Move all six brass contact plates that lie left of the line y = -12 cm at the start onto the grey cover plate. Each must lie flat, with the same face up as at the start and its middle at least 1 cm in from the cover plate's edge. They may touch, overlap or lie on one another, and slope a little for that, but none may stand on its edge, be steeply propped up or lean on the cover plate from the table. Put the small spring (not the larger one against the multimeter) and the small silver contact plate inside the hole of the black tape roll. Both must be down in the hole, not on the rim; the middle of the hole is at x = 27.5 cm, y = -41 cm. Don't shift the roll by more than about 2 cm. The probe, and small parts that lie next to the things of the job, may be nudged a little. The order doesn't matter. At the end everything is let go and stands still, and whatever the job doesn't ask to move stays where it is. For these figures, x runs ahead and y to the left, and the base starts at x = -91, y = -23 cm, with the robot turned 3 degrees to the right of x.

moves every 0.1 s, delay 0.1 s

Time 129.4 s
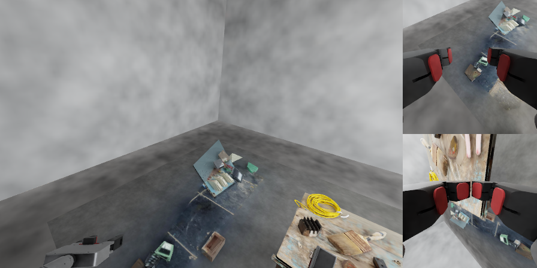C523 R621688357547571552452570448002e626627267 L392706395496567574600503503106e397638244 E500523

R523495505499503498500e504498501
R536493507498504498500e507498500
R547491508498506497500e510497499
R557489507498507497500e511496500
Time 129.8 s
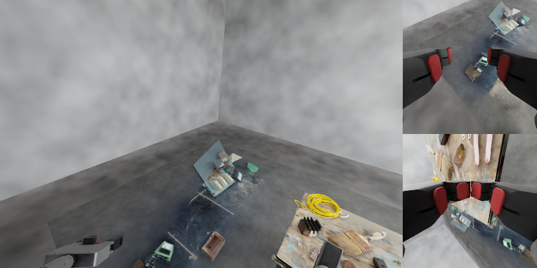C523 R632686360551571549451571448002e628627267 L392706395496567574600503503106e397638244 E500523

R564487505497507497500e514496498
R572486501496508497500e514495498
R578486495496509498500e515495497
R582487489496510499500e516495496
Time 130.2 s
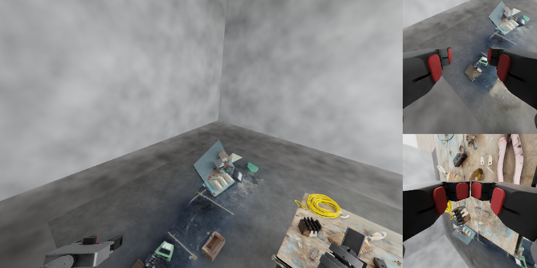C523 R661681361559571539449570450002e634625267 L392706395496567574600503503106e397638244 E500523

R584488482495510500500e516495496
R584489475495510502500e516495495
R582492468495509503500e516495494
R578495462495509504500e515495493
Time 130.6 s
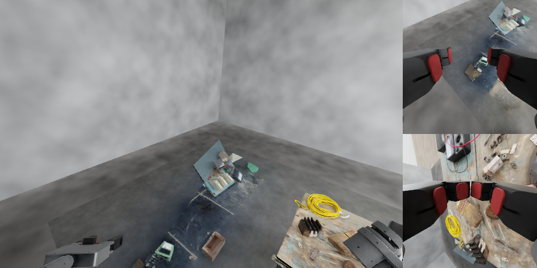C523 R702676350563574522440565453002e641622264 L392706395496567574600503503106e397638244 E500523

R572499457496509505500e514496493
R565503454497508507500e513497492
R557507453498507508500e511497492
R548510453500506508500e510498492
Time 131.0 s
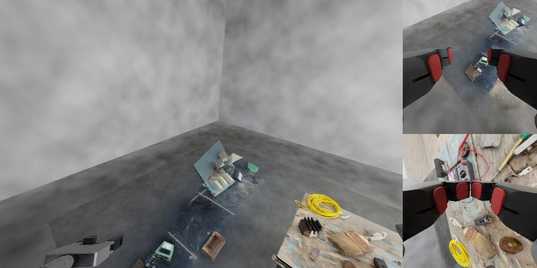C523 R730677331558581511429556457002e647621262 L392706395496567574600503503106e397638244 E500523

R540513455501504508500e508499492
R533515458501503509500e508498494
R525517462502503509500e508497496
R519517468503503508500e506498496
